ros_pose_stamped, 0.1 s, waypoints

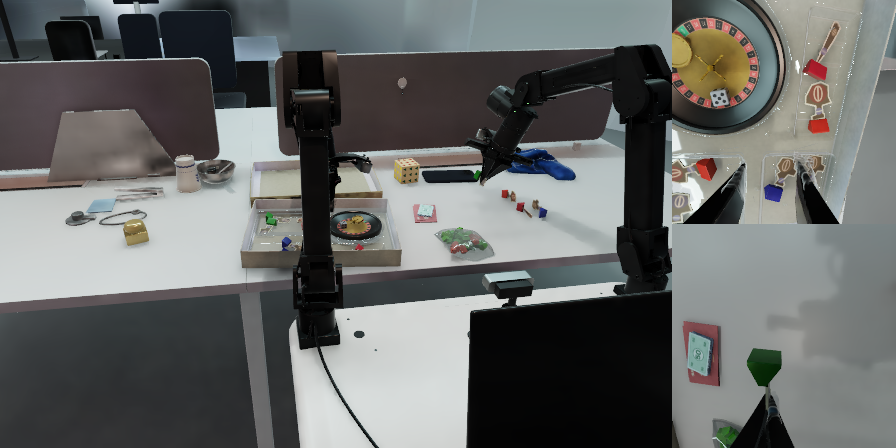R 390 -154 93, 19 28 -94, -17 -94 -31, 2. L 297 241 100, -22 -11 -97, -98 3 22, 34. Camera -619 366 559, 87 -13 -48, -15 -99 0
right_pose: {position: {x: 0.3898, y: -0.1537, z: 0.0928}, orientation: {x: -0.980, y: 0.098, z: -0.082, w: 0.150}}
right_gripper: {position: 0.0015}
left_pose: {position: {x: 0.2970, y: 0.2414, z: 0.1002}, orientation: {x: 0.694, y: -0.709, z: -0.036, w: 0.118}}
left_gripper: {position: 0.0341}

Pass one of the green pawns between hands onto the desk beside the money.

right_pose: {position: {x: 0.3995, y: -0.1818, z: 0.0851}, orientation: {x: -0.992, y: 0.069, z: -0.046, w: 0.098}}
right_gripper: {position: 0.0000}
left_pose: {position: {x: 0.2962, y: 0.2794, z: 0.0922}, orientation: {x: 0.636, y: -0.767, z: -0.029, w: 0.080}}
left_gripper: {position: 0.0345}
